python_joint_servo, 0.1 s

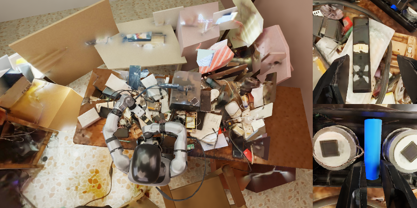R joints -92 -19 96 0 1 -13 67, 145 25 22, -26 -5 -96, -18 98 0, 17. L joints -95 48 -95 43 -48 -27 -92, 287 84 121, -39 -46 -80, -77 64 1, 58. Camera 63 -17 1096, 31 1 -95, 6 -100 1
right.servo_j([-1.598, -0.324, 1.670, -0.007, 0.020, -0.230, 1.175])
right.gripper.move(0.017)
left.servo_j([-1.654, 0.844, -1.655, 0.746, -0.839, -0.469, -1.601])
left.gripper.move(0.058)

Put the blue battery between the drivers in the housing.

right.servo_j([-1.600, -0.330, 1.667, -0.015, 0.025, -0.218, 1.177])
right.gripper.move(0.032)
